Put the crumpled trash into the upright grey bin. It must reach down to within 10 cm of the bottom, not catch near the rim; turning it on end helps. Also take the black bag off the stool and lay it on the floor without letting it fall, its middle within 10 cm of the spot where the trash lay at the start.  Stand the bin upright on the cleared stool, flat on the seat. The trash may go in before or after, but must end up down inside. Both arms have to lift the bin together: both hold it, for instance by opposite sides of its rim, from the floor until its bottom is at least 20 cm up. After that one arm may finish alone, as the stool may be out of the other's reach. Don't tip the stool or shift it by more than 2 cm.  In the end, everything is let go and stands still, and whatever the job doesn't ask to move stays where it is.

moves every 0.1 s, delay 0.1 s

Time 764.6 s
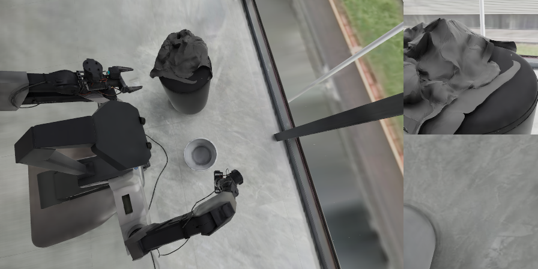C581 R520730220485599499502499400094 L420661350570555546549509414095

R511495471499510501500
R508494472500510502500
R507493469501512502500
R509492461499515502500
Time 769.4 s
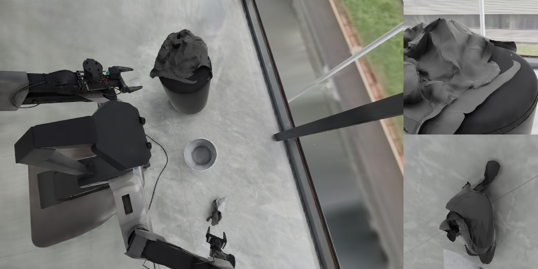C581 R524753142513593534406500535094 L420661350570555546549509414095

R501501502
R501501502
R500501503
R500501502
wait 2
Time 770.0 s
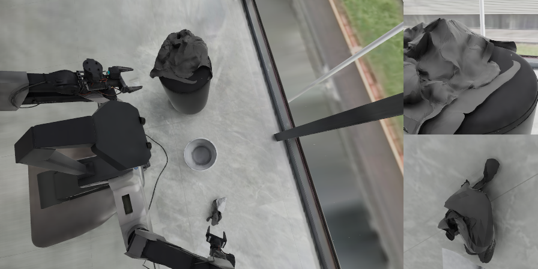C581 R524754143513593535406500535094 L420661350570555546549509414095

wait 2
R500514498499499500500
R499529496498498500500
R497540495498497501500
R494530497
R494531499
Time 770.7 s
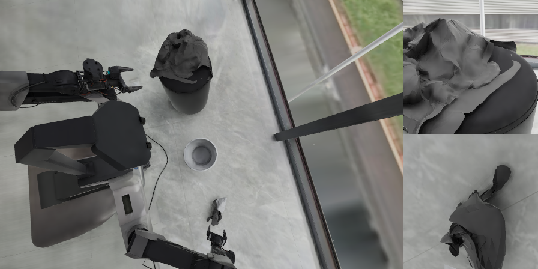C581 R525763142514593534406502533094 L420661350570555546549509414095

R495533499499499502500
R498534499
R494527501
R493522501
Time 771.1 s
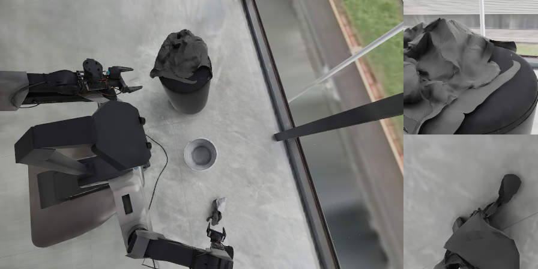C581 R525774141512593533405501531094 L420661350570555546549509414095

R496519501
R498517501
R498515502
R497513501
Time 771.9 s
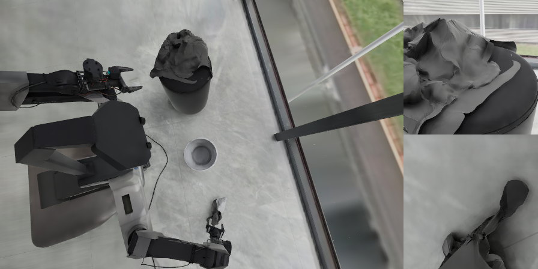C581 R525783142512593533405501532094 L420661350570555546549509414095

R498506500
R498504500
hold
hold
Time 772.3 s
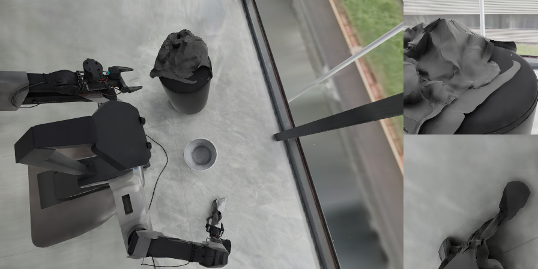C581 R524785142512593534405501532094 L420661350570555546549509414095

hold
hold
hold
hold
R500500499499500500460
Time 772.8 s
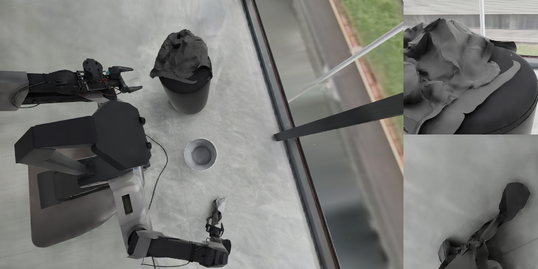C581 R524785142512594533405500532094 L420661350570555546549509414095

R500500500499500500460
R501499500500500500460
R501499500500500500460
R501500500500500499460
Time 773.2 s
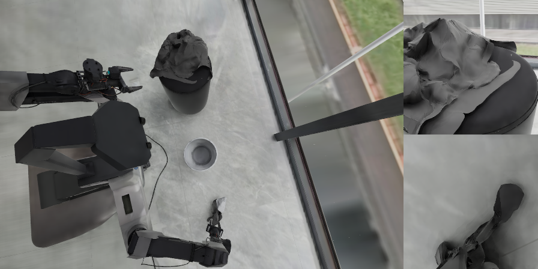C581 R524785142511594533405500532054 L420661350570555546549509414095

R500500499500500499460
R500500500500500500460
hold
hold
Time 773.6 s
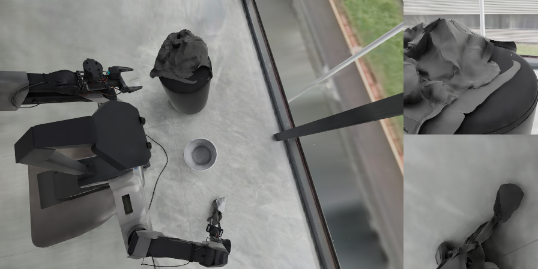C581 R524785142512594532405501532054 L420661350570555546549509414095

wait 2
R501485499 L500500500500500500460
R502470499 L500500500500500500460
R505459498 L500500500500500500460
R511466496499500497490 L500500500500500500460
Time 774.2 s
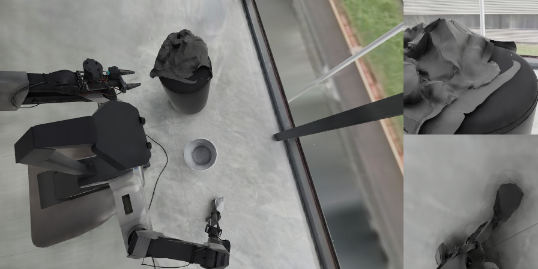C581 R521780143509594533405498532054 L420661350570555546549509414056

R513466499498497496490 L500500500500500500460
R511463502498494497490 L500500500500500500466
R508459504497494498490 L500500500500500500482
R511468501497496497490
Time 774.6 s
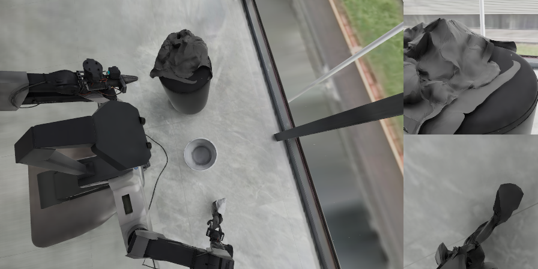C581 R523768143509594532404500527054 L420661350570555546549509414001

R513468504497493496490
R514466506495488495490
R510467508495489496490
R515463510495487495490
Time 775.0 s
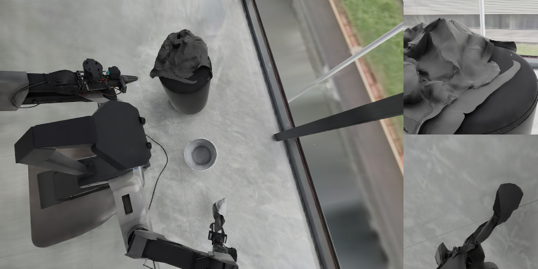C581 R527756145510595528401506514054 L420661350570555546549509414000

R514461512494485495490
R512468511496489496490
R511467512496488495490
R508464512494485495490
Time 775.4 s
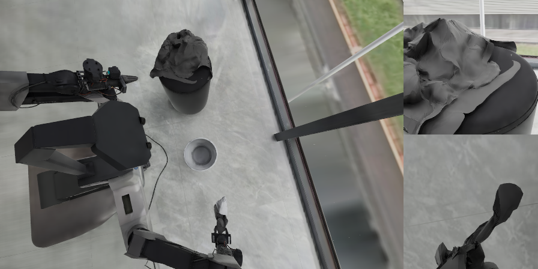C581 R530745148511596524401512498054 L420661350570555546549509414000

R505470511495489497490
R507466512496488496490
R504464513495485496490
R502470511496489497490
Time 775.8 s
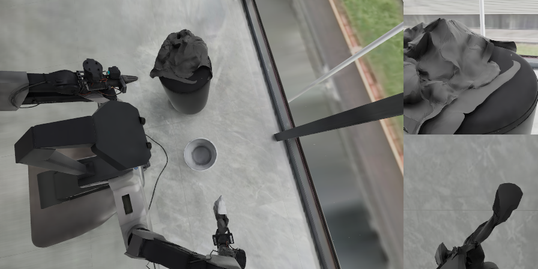C581 R531735152511598519403515479054 L420661350570555546549509414000

R504468512495488495490
R499465513494485496490
R499472512496489497490
R500469514495488496490
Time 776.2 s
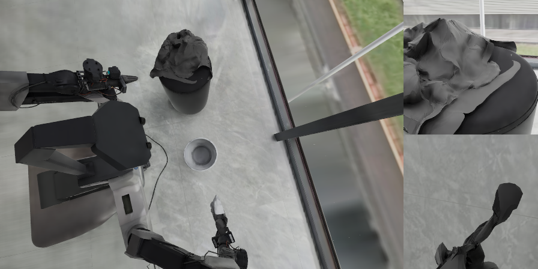C581 R530722156512598515410517460054 L420661350570555546549509414000

R496467516494484496490
R495476514496489498490
R498474516495488496490
R493472519494484497490
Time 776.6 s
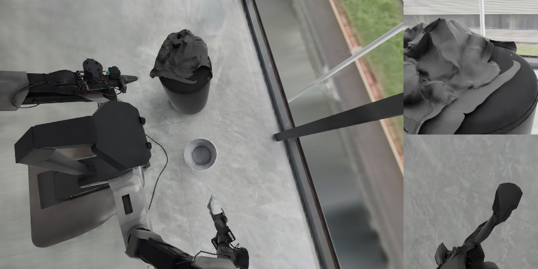C581 R529714160513599510417516446054 L420661350570555546549509414000

R487471526494481497490
R490469528493480496490
R488472531493480496490
R489475534493480496490
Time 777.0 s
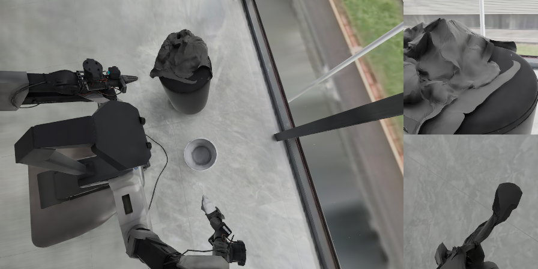C581 R523705168513599503434511426054 L420661350570555546549509414000

R488480536494482496490 L506487502501500501500
R490484538496483495490 L513474504502500503500
R492489531497486496490 L514472505503500502500
R492493533498487496490 L512478506502498504500
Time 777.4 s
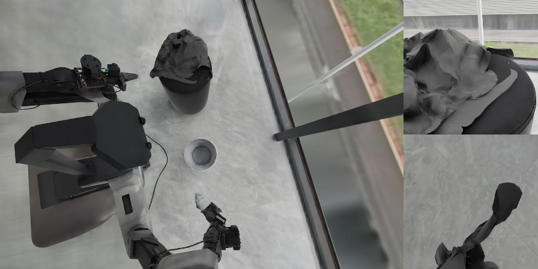C581 R519699179517598498452506413054 L423654351570554546548511413000

R492496537498488496490 L513481505501499505500
R490497543498487496490 L515477508502498505500
R494497530500491497490 L509487506501499504500
R493497531501492497490 L509489507501498505500
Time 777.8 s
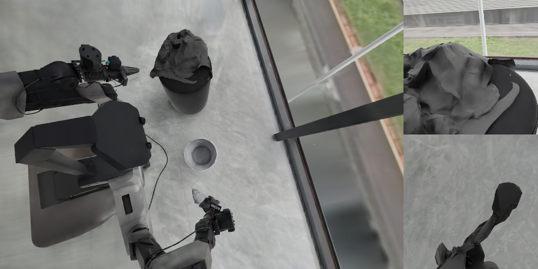C581 R516698191523597496465504406054 L428646352568557547548515413000

R493497533499492495490 L513488507500500506500
R490497542500489494490 L516482512501498506500
R492498532501491497490 L511491508499499504500
R492498532501491497490 L511494511498497505500
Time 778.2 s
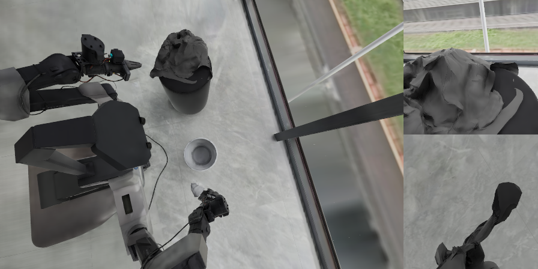C581 R513697202529596497475505403054 L433641355564560547547518414000

R494498535500492495490 L514494512497498506500
R492498543500490494490 L518491517498498507500
R492500532500492497490 L512497512498499506500
R493501533501492497490 L511500515497498505500
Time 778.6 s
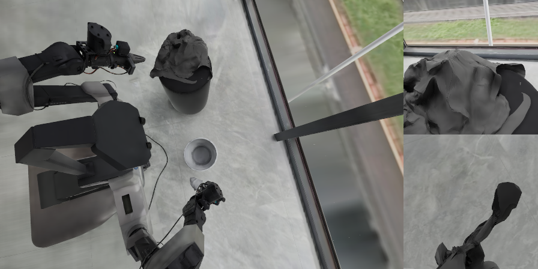C581 R511695213536593500485505401053 L438637359560565547547519414000

R495501535500492495490 L511502519495497506500
R494502543500490495490 L511500529496494506500
R494503531500492498490 L503502527498492506500
R493504531500493498490 L503506523496495505500
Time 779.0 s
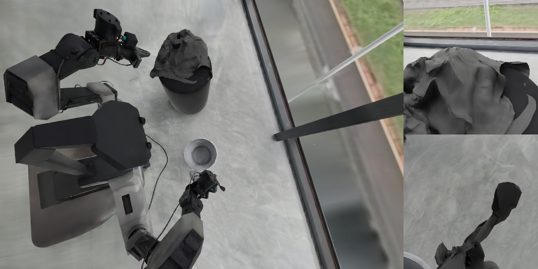C581 R510695226541591503495505400053 L443637365555571545548517414000

R493504534499493496490 L504508524494496504500
R491505542499491495490 L505508531494494505500
R492505531499493497490 L502508523495495504500
R489504530499493498490 L500509523494496503500
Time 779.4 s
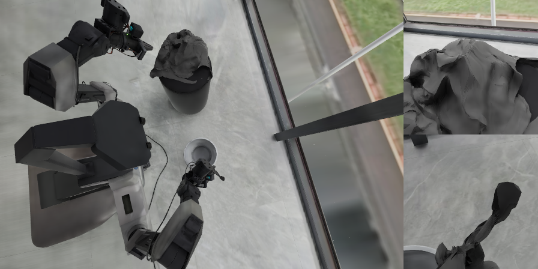C581 R508696239546588506505504400053 L445639374549577542551514415000

R488503533499493496490 L498511526493496502500
R485503538499492496490 L497512533493494503500
R487504529499494498490 L496512525494494503500
R487503524500495498490 L495511521495495502500
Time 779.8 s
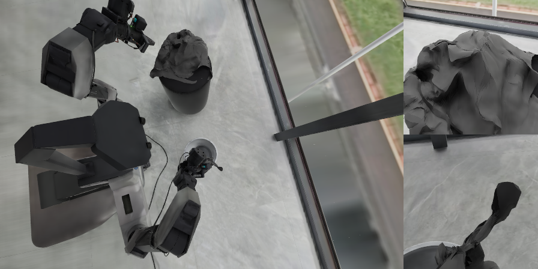C581 R505696249551586508511503401053 L445642382546580538554509416000

R488502519499495497490 L494510518495496501500
R488502519500495498490 L494508517496497500500
R490502517500496498490 L494508515496497501500
R493501513500497498490 L495506513497497501500
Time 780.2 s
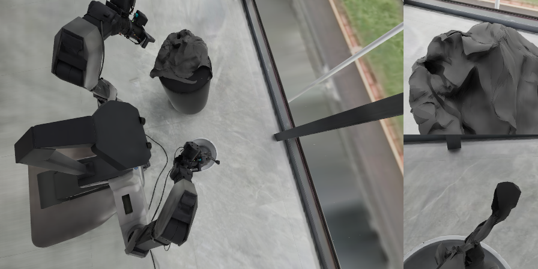C581 R501697256553584510517501402053 L443645388543583535557505418000

R494501511 L496505510498498500500
R495500509 L497504508498498500500
R495500509500499499490 L497504508
R495500508500498499490 L497503508498499500500
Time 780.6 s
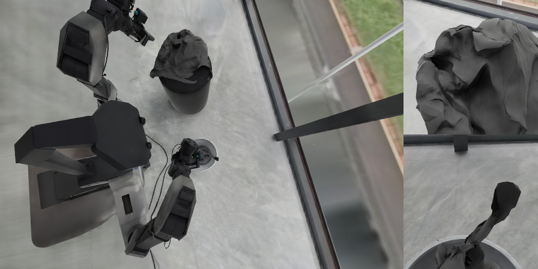C581 R499696259554583511519501402053 L442646391543584534559503419000

R495501508500498499490 L497504508
R497501506 L498503506499498501500
R498500504 L499502503
hold
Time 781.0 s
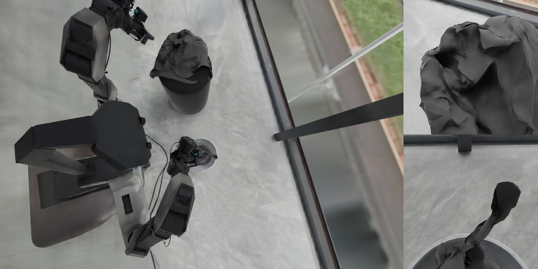C581 R498697261554583512520501402053 L441647393542584533560502420000

hold
hold
R500515502500500497490 L512502509499500501500
R500530504500500495490 L523505518498500501500
R498539501499499497490 L528507519497502501500
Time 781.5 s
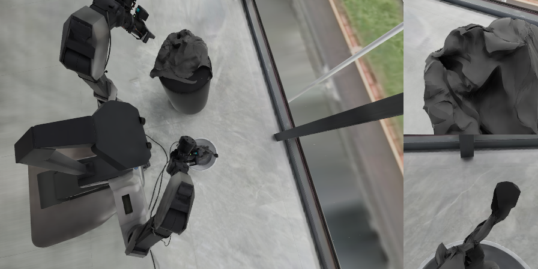C581 R499699264558580515520503402053 L445647396541585534561502421000

R497544498498499498490 L528510519497502502500
R499544499499500497490 L529510520497501503500
R498542499498500497490 L527510518497501502500
R496545498498500498490 L527511519496501502500
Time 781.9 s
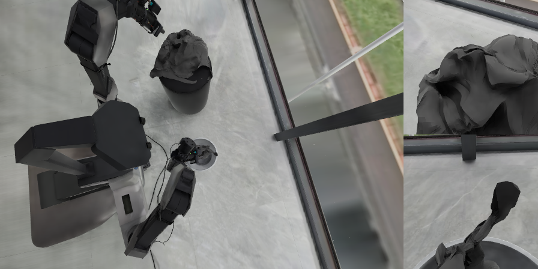C581 R499711265562577515520503402053 L454649403539586532560503420000

R497545499 L528511520496500503500
R498543498498499499490 L527511520497500502500
R498543497 L524515517497501502500
R498544497 L522518516497501502500
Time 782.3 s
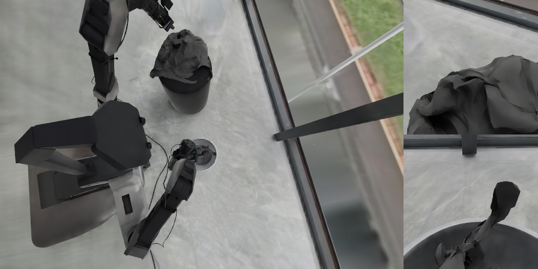C581 R499727266564575515521502402053 L465651411537588530560502420000

R498542497499500500490 L520518515497500502500
R498542496 L513522510498500502500
R498542496 L506524505
R498540495 L503522501
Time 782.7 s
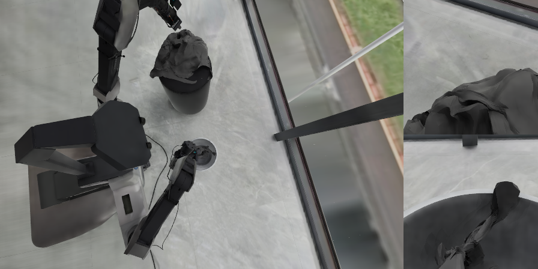C581 R499739266565574515521502402053 L471656416536589529560501420000

R498527495 L502513500
R498522496 L501510500
R499520498 L500509500
R501519499 L499510499
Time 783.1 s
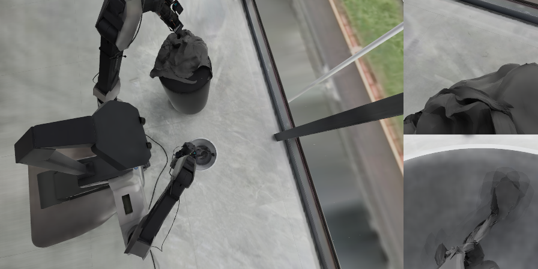C581 R499749266565575515521501402053 L471662416536589528560501420000

R500517497 L499509499
R499515497 L500507499
R500511498 L500506499
R501510499 L500505499
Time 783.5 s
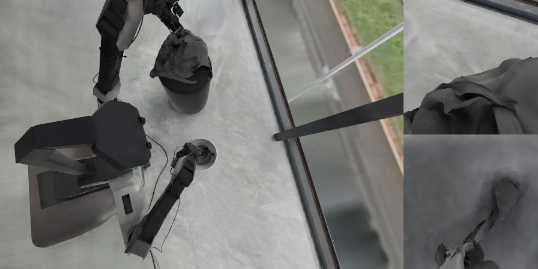C581 R498754265565575515521501402053 L471664416536589528560501420000

R501510499 L500505499
R501510498 L499506500
R501508497 L499505500
R501505498 L499503500
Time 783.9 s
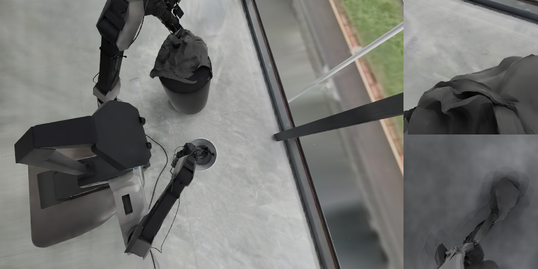C581 R498757265564575515521501402053 L471666416536589528560501420000

R501502499
hold
hold
R501501499500500500528 L500504499
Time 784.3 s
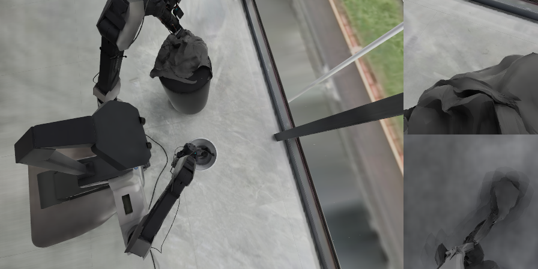C581 R498757265564575514521501402053 L471666416536589528560501420000

R501501499500500500527 L500507499
R501500500500500500523 L500506499
R500500500500500500505 L500506499
L500507500
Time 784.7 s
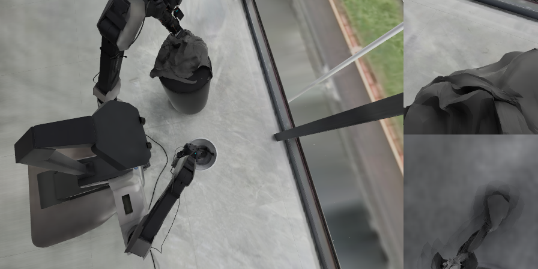C581 R499758265565575514521501402079 L471668416536589528560501420000

L500505499
L499506499
L500506499
L500505499
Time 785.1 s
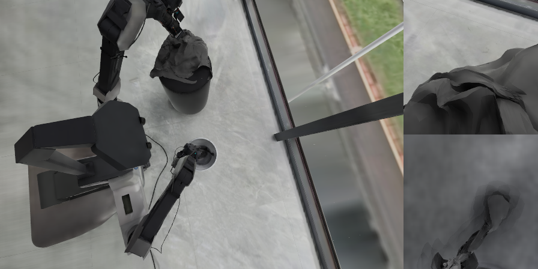C581 R499758265565575514521501402079 L471670416536589528560501420000

L500506499
L500507500499500501500
L499506499
L499508499
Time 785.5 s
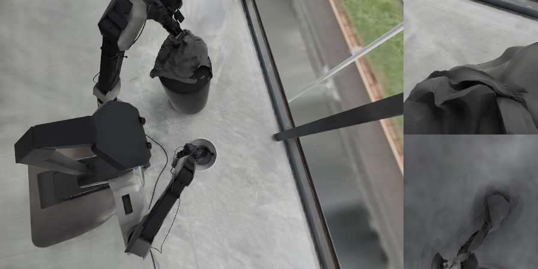C581 R499758265565575514521501402079 L472671416536589528560501420000

L499510498
L498510498
L500500500500500500500
hold
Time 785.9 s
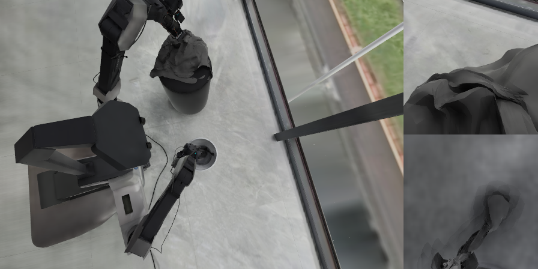C581 R499758265565575514521501402079 L472671417536589529560502420000

hold
hold
R501485503500498500500 L500502495
R502471505499496500500 L502502490
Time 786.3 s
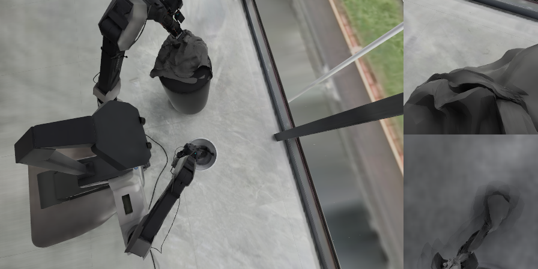C581 R498758264564576514522500402079 L472671417536589529560502420000

R505459509500495499500 L503501485
R507465511502497498500 L503501486
R506465508502497499500 L503502484
R504462504500496499500 L503503483
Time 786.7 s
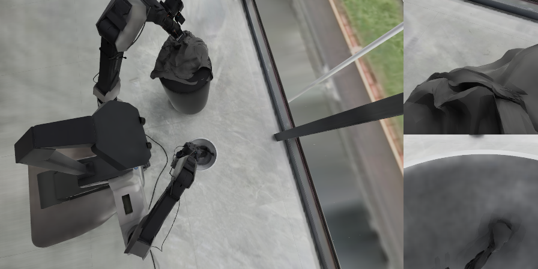C581 R499747267564575517527499404079 L473671414536588531560503420000

R502457503499495499500 L503503480
R504465506501497499500 L502503484
R503465506501495499500 L502503484
R500462504500492499500 L502503483
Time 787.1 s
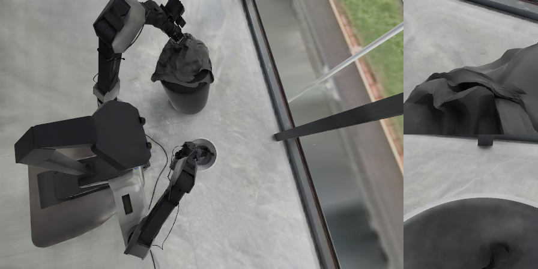C581 R500735267563575520533498406079 L474671410536588531560503420000

R498457503499491499500 L503503480
R501467505501495498500 L502503484
R501472510501491498500 L502503481
R498474513499484497500 L503503478
